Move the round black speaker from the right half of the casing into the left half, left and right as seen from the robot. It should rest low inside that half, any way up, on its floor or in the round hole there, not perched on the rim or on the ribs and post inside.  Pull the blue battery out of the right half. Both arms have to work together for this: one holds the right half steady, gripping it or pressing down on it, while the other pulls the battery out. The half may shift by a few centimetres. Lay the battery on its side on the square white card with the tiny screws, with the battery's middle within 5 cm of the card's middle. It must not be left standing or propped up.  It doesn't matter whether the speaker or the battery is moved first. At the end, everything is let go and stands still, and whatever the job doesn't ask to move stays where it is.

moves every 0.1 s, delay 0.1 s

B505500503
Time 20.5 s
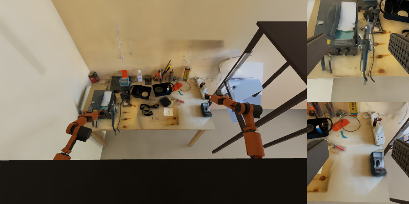C556 R602689392501567574600499500073e606646254 L403706372499570572600499502072e399648235 E500556

R498502498 B510500501
R498502498 B515499501
R498502499 B519499501
R498502499 B520499501
R498502499 B520498501
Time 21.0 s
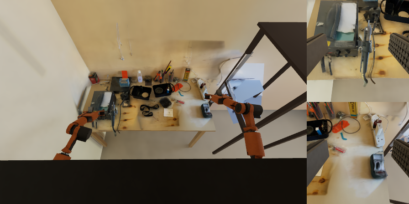C557 R602688392501567575600499500073e606645253 L403706371499570572600499502072e399648233 E500556

B520498501
B520498501
B520498501
B520498501
B520498501
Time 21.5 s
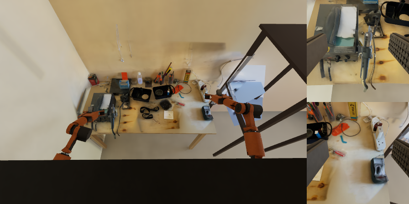C556 R605687395501567575600499501073e610644257 L406705374499570572600499502072e402647237 E500556

B520497501
B520497501
B520497501
B521497501
B521498501
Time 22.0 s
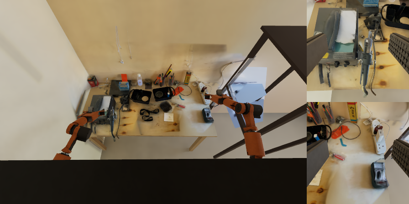C556 R606689393500567575600499502073e612646254 L407707369498570572600499503072e405649232 E500556

B521498501
B520498501
B520498501
B520497501
B520497501
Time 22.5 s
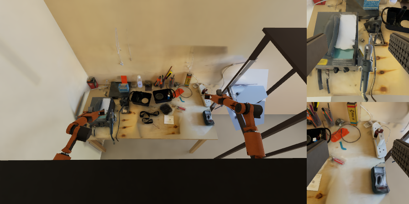C556 R599688395500567575600499501073e604645257 L400705373499570572600499502072e396647236 E500556

B520497501
B520497501
B520498501
B520498501
B520498501
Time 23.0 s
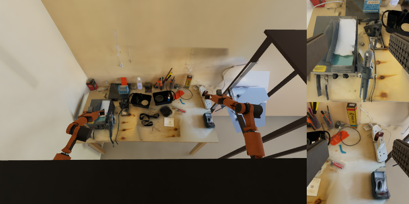C556 R602689395500567575600499501073e607646257 L402706373499570572600499502072e400648236 E500556

B520498501
B520497501
B520497501
B520497501
B520497501
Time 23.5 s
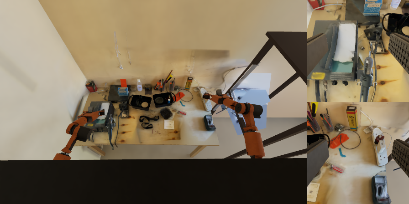C556 R602688394500567575600499501073e607645255 L403706373499570572600499502072e399648235 E500556

B521498501
B521498501
B521498501
B520498501
B520497501
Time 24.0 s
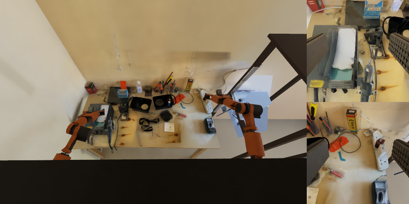C556 R597687396500567575600499501073e602644257 L398705374499570572600499502072e395647237 E500556

B520497501
B520497501
B520497501
B520498501
B520498501
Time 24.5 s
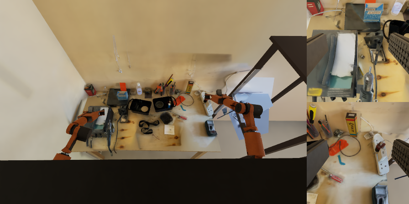C557 R602689393500567575600499501073e607646254 L402707370498570572600499503072e400649232 E500556

B520498501
B520497501
B520497501
B520497501
B520498501
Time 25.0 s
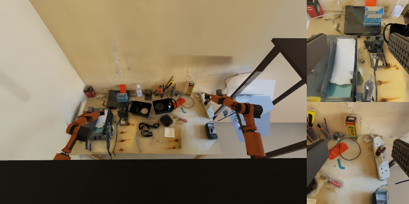C556 R602691393500567575600499501073e607648254 L403708370499570572600499502072e400650233 E500556

B520498501
B520498501
B520497501
B520497501
B520497501
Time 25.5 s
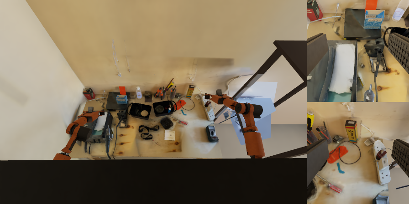C557 R601689393501567575600499500073e605646254 L402707372499570572600499502072e398649235 E500556

B520497501
B520498501
B521498501
B521498501
B521498501
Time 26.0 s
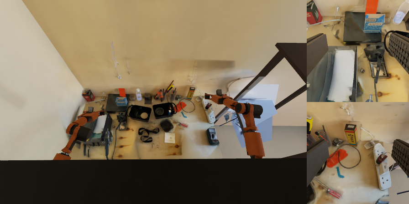C556 R600689396499567575600499502073e607646257 L401707371498570572600499504072e400649233 E500556

B520497500
B520497501
B520497501
B520497501
B520498501
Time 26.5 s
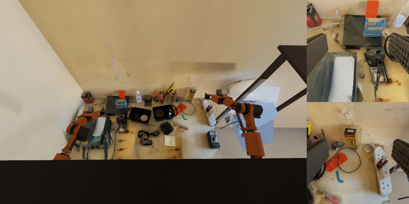C557 R602691390500567575600499501073e607648251 L403709368499570572600499502072e400651231 E500556

B520498501
B520498501
B520498501
B520497501
B520497501
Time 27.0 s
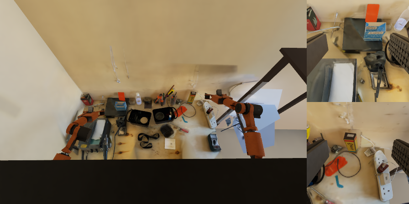C556 R601689395500567575600499502073e607646257 L402706371498570572600499503072e400648234 E500556

B520497501
B520497501
B520498501
B520498501
B520498501
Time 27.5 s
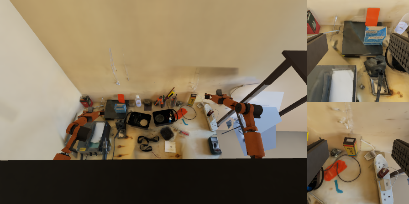C557 R601691390501567575600499500073e605648251 L402708369499570572600499501072e398650232 E500556

B521497501
B521497501
B521497501
B520497501
B520498501
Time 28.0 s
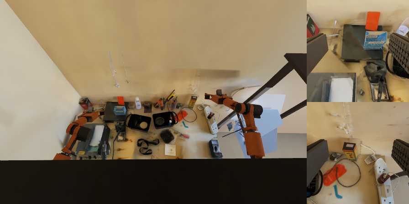C557 R601691392500567575600499501073e606648254 L402709370499570572600499503072e399651232 E500556

B520498501
B520498501
B520498500
B520497501
B520497501
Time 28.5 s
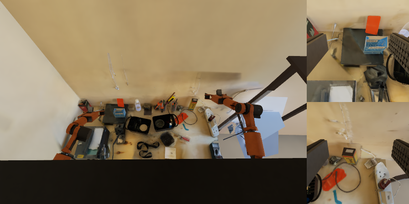C556 R596689392501567575600499500073e600646253 L396707371499570572600499501072e392649234 E500556

B520497501
B520497501
B520498501
B520498501
B520498501
